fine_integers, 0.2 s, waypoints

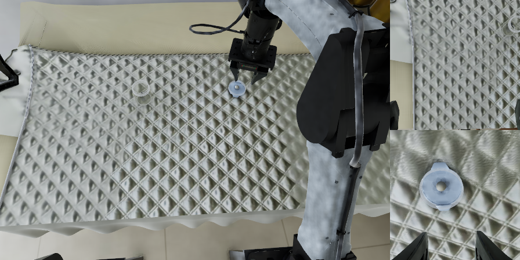R 435 -171 79, -3 0 -100, -31 -95 1, 40. L 276 278 293, 45 -1 -89, -1 -100 1, 98. Camera 57 -6 556, 44 -5 -90, -6 -100 3
43489,-17150,7856,30958,-4948,-383,3963,27642,27810,29330,30444,-81,7190,9804

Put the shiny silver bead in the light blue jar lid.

42679,-17302,10056,31040,-5005,37,3968,27636,27800,29343,30440,-83,7194,9820
